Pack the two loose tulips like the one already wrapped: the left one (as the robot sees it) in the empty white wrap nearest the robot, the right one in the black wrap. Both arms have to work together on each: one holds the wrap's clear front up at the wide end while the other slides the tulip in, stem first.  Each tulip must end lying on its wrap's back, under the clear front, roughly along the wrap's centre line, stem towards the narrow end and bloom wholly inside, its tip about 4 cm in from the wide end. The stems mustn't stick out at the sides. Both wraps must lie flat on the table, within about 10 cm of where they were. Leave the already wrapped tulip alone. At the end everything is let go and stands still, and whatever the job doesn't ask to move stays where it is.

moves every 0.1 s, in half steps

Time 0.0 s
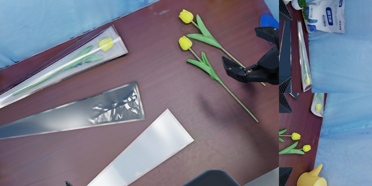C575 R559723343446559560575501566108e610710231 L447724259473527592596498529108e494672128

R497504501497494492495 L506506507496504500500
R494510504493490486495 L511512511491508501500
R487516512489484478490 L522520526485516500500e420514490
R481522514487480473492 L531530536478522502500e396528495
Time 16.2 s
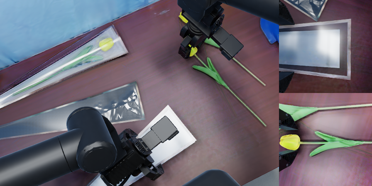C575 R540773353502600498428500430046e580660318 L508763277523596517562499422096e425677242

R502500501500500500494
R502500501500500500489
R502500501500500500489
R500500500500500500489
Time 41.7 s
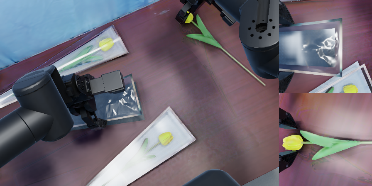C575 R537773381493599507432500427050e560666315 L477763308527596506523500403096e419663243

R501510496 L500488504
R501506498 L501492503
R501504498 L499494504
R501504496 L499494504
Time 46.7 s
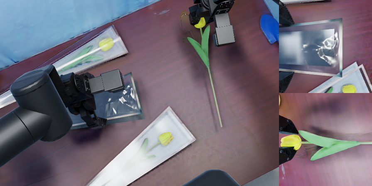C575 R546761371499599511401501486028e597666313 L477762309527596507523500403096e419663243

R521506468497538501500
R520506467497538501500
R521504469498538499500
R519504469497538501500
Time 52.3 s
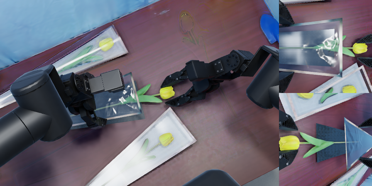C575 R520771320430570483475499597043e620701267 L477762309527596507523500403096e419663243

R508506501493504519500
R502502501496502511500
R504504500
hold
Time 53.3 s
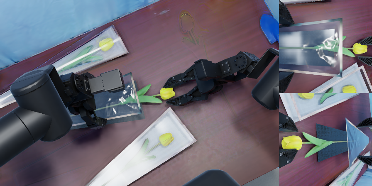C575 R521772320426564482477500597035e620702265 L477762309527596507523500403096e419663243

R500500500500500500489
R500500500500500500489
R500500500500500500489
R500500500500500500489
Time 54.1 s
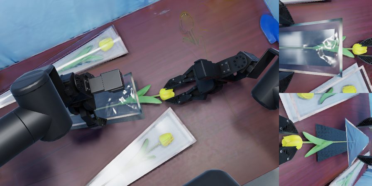C575 R521772320426564482477500597027e619702265 L477762309527596507523500403096e419663243

R461490491
R437490486
R424492481
R425494483
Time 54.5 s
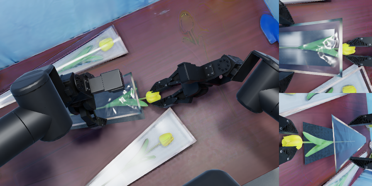C575 R509771317426565482477501597027e615705266 L477762309527596507523500403096e419663243

R435496485499496502500
R435496485
R432500486
R437498486
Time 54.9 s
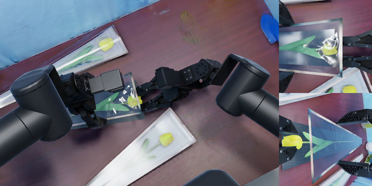C575 R496771314426564481476501597027e607709267 L477762309527596507523500403096e419663243

R444500489
R448504490
R465504490
R483504495
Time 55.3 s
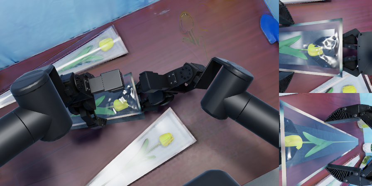C575 R488771312425564481475501597027e601711268 L477762309527596507523500403096e419663243

R495506502503500499514
R497502501
R497500501500500500496
R497500501500500500490
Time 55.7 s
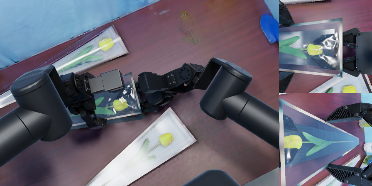C575 R487772312426564481475500597033e601711268 L477762309527596507523500403096e419663243

R497500501500500500491
hold
hold
hold
hold
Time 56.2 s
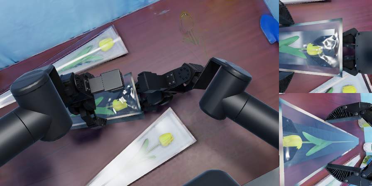C575 R487771312426564481476500597028e601711268 L477762309527596507523500403096e419663243

R506498500500500500514
R510496502500500500514
R537488510500500500513
R559480515500500500507
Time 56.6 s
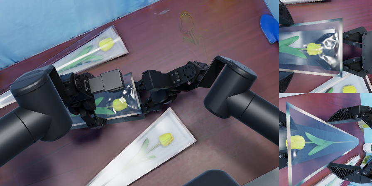C575 R492770313426564481475500597042e604710268 L477762309527596507523500403096e419663243

R556484516
R549484511
R548482508
R547484512
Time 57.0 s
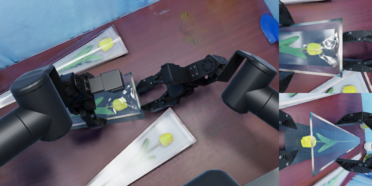C575 R502766316426564481475500597045e611707268 L477762309527596507523500403096e419663243

R538486508
R524492505
R520494504
R519492501
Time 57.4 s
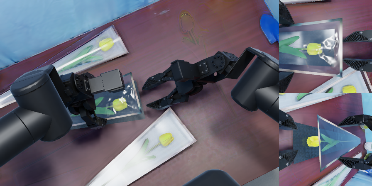C575 R507765317426564481476500597045e615705267 L477762309527596507523500403096e419663243

R518492503
R514494501
R513494501
R513494501
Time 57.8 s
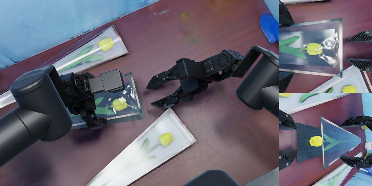C575 R510764318426564481476500597045e616704267 L477762309527596507523500403096e419663243

R512494503
R512494503e503502493
R506496500e501502492
hold
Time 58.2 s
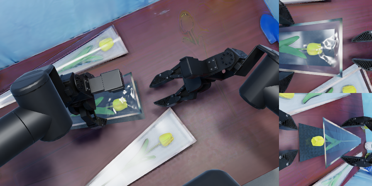C575 R511763318426565481476500597045e617704266 L477762309527596507523500403096e419663243

hold
hold
R503494497 L502510501499500502490
R506492496 L502520501498500506490
R515486495 L504538500496500511490
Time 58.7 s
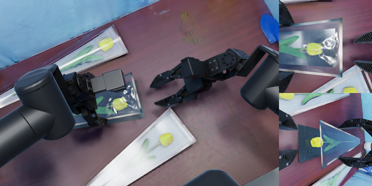C575 R512762318426564481475500597045e618703265 L477764309525597506523500403096e421664244

R520480493 L505550498496500516490
R524476493 L505544498497500514490
R525474491 L505532498496500509490
R526474493500500500505 L500518500498500506514
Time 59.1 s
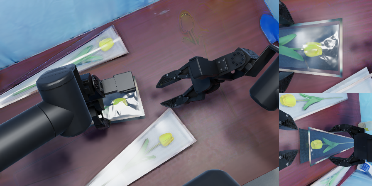C575 R516757316425564481475500597045e623700264 L478771309517598504524500403097e426666249

R526474493500500500505 L501508498499500502513
R525476491498500499505 L498490499500500500510
R525476491 L500476500500500500505
R524476493 L494450500
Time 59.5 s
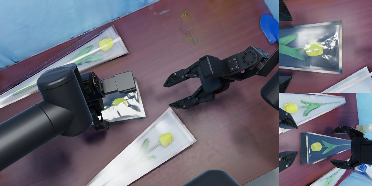C575 R521751315425564481475500597050e627697262 L477768309516599503524499403108e426665249

R522480494 L492434499
R515486495 L490446503
R509492495 L489458500
R506496496 L484464496
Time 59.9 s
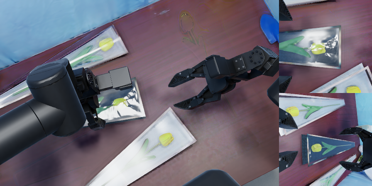C575 R523749314425564481475500597050e629695261 L475758308516599503523500403108e422659247

R505496498 L484466498
R504496500 L488472497e487494489
R503498499 L490478498e489498489
R503498497 L494484498
